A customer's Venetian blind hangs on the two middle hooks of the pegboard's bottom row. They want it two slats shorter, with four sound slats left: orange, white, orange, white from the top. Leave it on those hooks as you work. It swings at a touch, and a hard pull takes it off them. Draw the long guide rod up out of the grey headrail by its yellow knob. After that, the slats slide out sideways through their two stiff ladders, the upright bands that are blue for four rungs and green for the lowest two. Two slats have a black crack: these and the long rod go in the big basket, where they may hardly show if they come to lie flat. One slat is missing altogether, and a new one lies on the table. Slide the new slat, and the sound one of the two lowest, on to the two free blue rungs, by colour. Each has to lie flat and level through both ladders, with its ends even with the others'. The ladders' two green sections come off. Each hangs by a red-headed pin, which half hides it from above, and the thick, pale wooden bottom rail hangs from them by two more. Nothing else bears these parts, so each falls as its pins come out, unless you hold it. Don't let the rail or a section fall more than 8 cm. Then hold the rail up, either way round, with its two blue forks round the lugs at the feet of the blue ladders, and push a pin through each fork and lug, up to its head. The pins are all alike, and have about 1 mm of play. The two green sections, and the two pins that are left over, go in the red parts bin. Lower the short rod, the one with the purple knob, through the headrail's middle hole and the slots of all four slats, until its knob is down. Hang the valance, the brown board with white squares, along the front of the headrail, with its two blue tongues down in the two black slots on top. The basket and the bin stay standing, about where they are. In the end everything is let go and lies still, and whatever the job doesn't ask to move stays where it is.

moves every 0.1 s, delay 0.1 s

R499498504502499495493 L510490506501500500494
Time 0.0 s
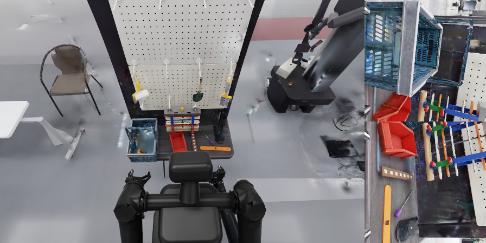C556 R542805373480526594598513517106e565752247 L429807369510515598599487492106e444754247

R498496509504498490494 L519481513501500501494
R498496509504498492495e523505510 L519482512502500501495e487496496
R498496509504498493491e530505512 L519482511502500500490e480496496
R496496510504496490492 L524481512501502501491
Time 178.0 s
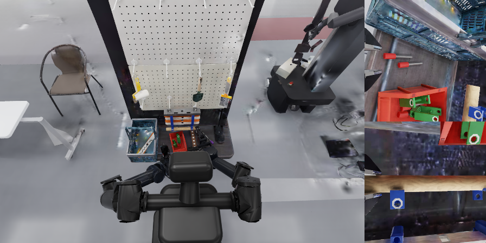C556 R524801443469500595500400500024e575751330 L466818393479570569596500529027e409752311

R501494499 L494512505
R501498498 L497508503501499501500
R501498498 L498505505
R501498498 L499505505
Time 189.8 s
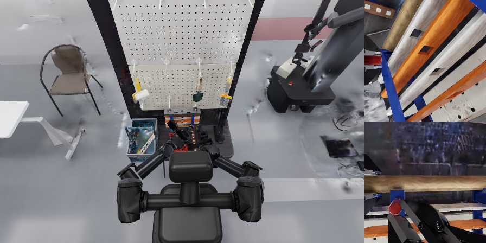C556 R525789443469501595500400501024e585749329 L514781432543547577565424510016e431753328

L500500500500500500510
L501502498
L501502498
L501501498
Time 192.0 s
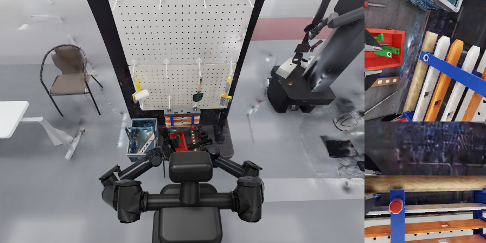C556 R525789443469501595500400501024e585749329 L483788412510564576594469514025e409749318

L483532482497495510500
L490522488497497507500
L491521488497497506500
L487524487498496508500
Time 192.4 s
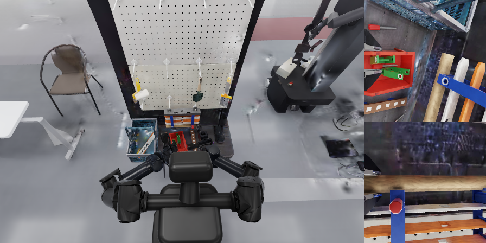C556 R525789443469501595500400501024e585749329 L477797407498567574596480520025e410751315

L485532483497495510500
L491522488498497506500
L492522492498498505500
L486528495498496507500
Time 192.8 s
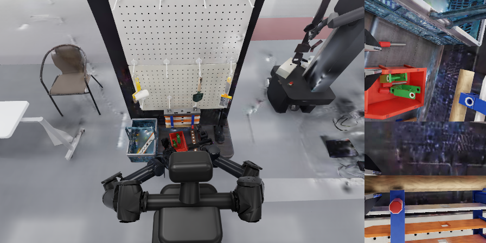C556 R525789443469501595500400501024e585749329 L472807402488568572596491525025e412753313

L485532493497496508500e512510492
L491522495498498505500e510508493
L495517503
L495514510500499501500
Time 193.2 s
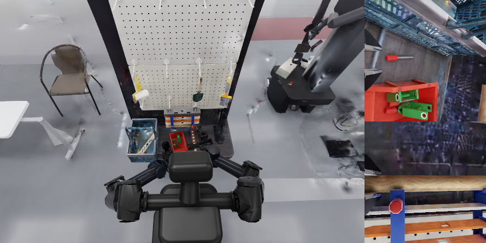C556 R525789443469501595500400501024e585749329 L468817400480569570596499528025e415755311

L495512512
L497508511
L497507509
L497505508
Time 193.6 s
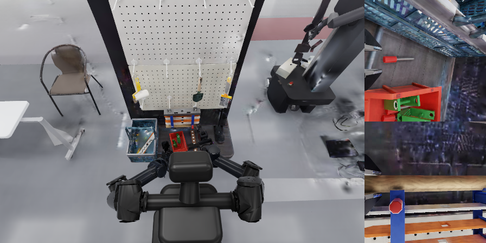C556 R525789443469501595500400501024e585749329 L467822404479569569596500529025e417756312

L497504507
L498503507
L498504507500499501500
L498504507
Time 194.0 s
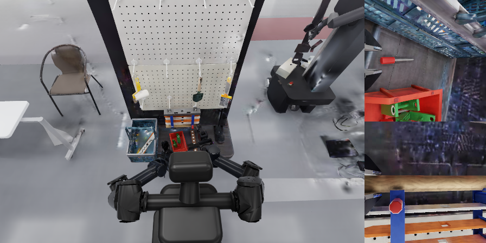C556 R525789443469501595500400501024e585749329 L466824406478569569596500530025e418756313

L499501505
L499499503
L500499502
L500499502
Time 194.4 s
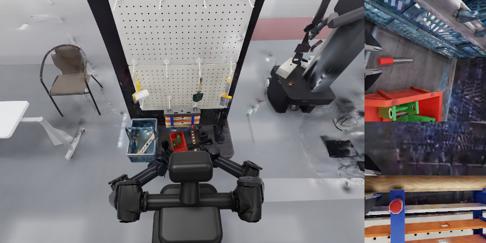C556 R525789443469501595500400501024e585749329 L466825407478569569595501530025e419756314

L500499502
L500498502
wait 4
L498506506
L497511510500499500500
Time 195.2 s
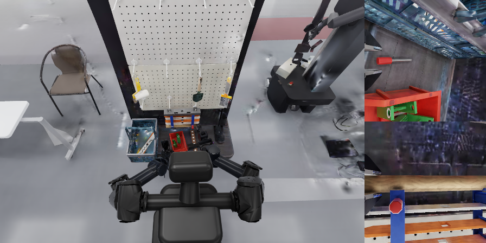C556 R525789443469501595500400501024e585749329 L466826408478569569596500530025e420756315

L496512511
L498509509499499499500
L498506506
L498504506
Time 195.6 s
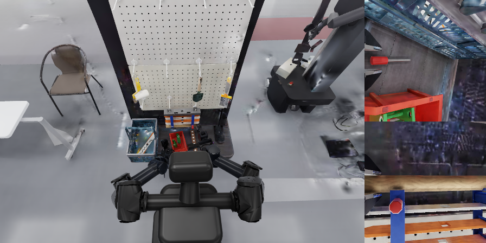C556 R525789443469501595500400501024e585749329 L464829411478570568595500531025e423757316

L499505505
L499505506500499500500
L499505505
L499505505
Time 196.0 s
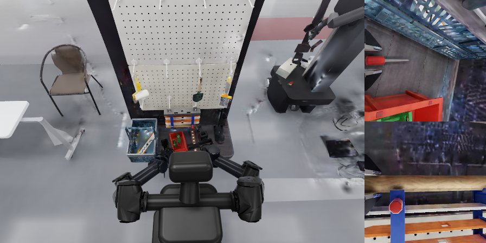C556 R525789443469501595500400501024e585749329 L464831413477570568595500532025e424757318

L498504504
L499502502500499500474
L499500501500499500474
L500500500500500500484
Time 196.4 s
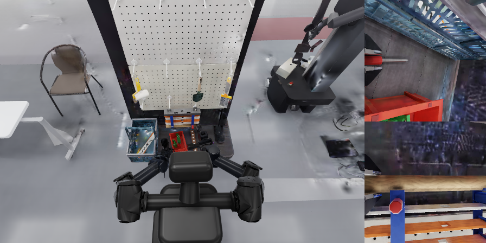C556 R525789443469501595500400501024e585749329 L464832414477570568595500532012e425757318

L499500500500500500488
L499500500500500500488
L499500500500500500488
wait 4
L500486498
L500472496
L502459496
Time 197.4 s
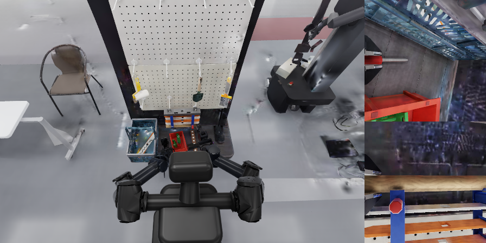C556 R525789443469501595500400501024e585749329 L464827413477570568595500532012e422756318

L504454494500502500490
L510451496501506500490
L513450498502508501490
L517450499503509501490e490493503
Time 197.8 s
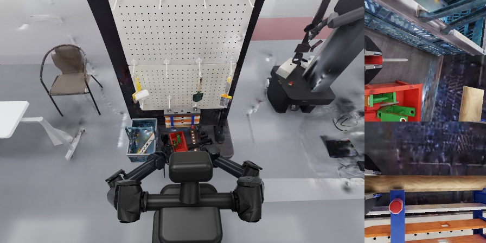C556 R525789443469501595500400501024e585749329 L468809411481570569597501526012e415752318

L520451500503510500490e493494504
L521452499503510500490
L521452499503510500490
L518457510503509500490
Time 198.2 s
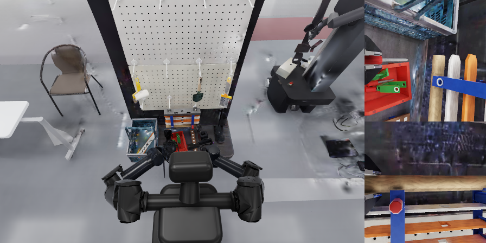C556 R525789443469501595500400501024e585749329 L476790410492568573599500511012e412749321

L515463520503508501490
L508477516502504500490
L504489507
hold
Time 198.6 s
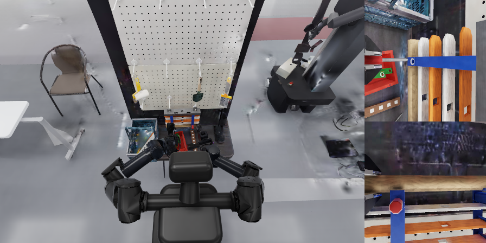C556 R525789443469501595500400501024e585749329 L480780415496566575600500505012e412746326

hold
hold
L502502502501500500508
L503503505503500500500
L502503504
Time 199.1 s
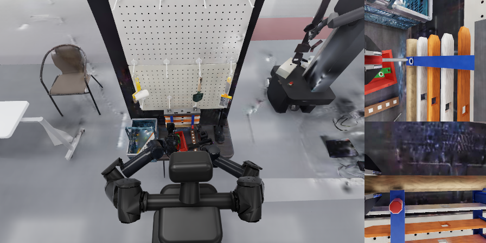C556 R525789443469501595500400501024e585749329 L480780416496564577600500505013e413746327

L501503503
L501502505
L501501507
L501500508
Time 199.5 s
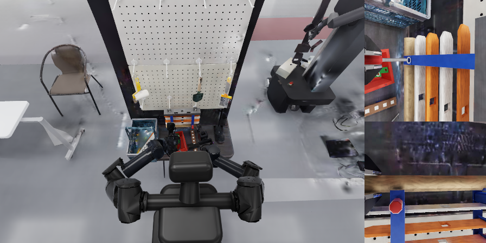C556 R525789443469501595500400501024e585749329 L480781418496564577600500505013e414746327

L500500508
L500499508
L500500508
L500500509
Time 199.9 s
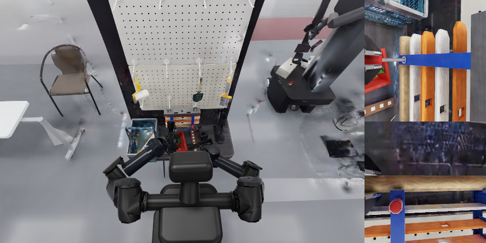C556 R525789443469501595500400501024e585749329 L480781421496564577600500505013e415746329

L500500508
L500499508
L500499508
L500499509
